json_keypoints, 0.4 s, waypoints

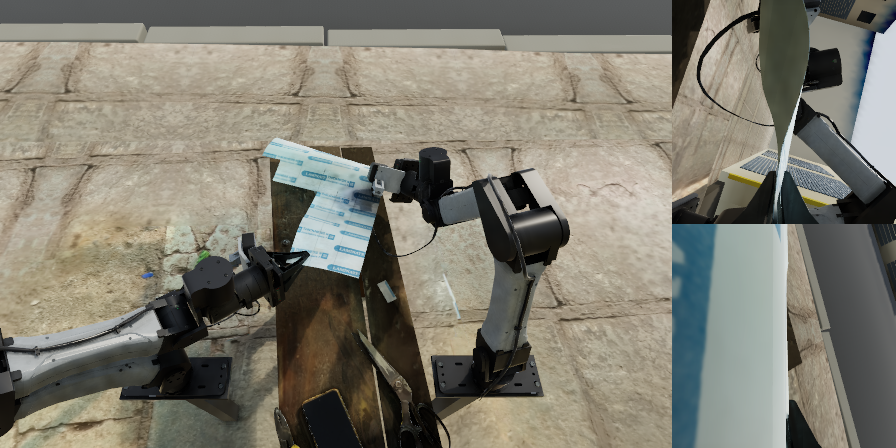R 472 -132 76, 75 52 -42, 59 -22 78, 2. L 176 54 186, 58 -80 -17, 30 1 95, 3. Camera -180 -7 873, 53 0 -85, -1 -100 0
{"right": {"points": [382.9, -193.9, 126.4, 466.0, -129.4, 67.5, 479.0, -134.3, 84.6]}, "left": {"points": [106.6, 149.9, 206.0, 179.4, 54.4, 196.4, 172.5, 54.0, 174.6]}}

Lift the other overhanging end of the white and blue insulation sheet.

{"right": {"points": [381.6, -186.8, 117.3, 459.8, -116.7, 58.4, 472.0, -120.1, 73.8]}, "left": {"points": [106.6, 148.8, 202.6, 180.2, 54.5, 189.1, 174.0, 54.4, 170.1]}}
